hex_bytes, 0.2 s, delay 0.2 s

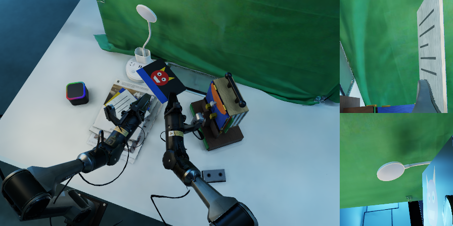R 9 787 425, -4 2 100, -15 99 -2, 4. L -81 781 408, 50 4 86, 14 -99 -4, 35. Camera 1020, 0 91 42, 100 0 0

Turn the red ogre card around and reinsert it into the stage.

7E28268127FE80D7EFFFF8107F37F68048127EFA45
